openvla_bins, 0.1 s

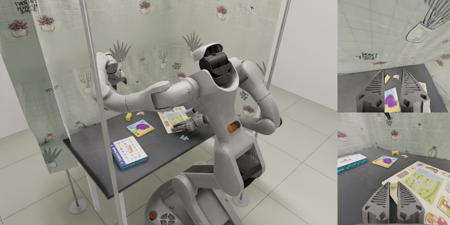R 37 104 1759, -79 26 56, 37 -52 77, 28. L -320 -178 1728, 2 29 96, 84 -52 15, 64. Base. Camera 1103, 0 -83 -56

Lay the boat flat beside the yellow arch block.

128 128 128 128 128 128 56 128 128 128 128 128 128 139 128 128 128
